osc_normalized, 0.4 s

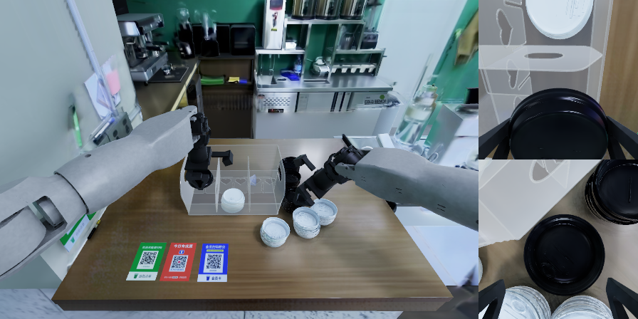R 724 -156 86, 31 38 -87, 71 -70 -5, 89. L 749 181 139, 11 0 -99, -99 2 -11, 80. Base. Camera 155 60 635, 81 0 -58, 0 -100 0

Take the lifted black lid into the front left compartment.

[0.059, 0.028, 0.021, -0.001, -0.030, -0.005, -1.00, 0.021, 0.024, 0.005, 0.007, -0.018, 0.020, -0.66, 0.000, 0.000, 0.000]
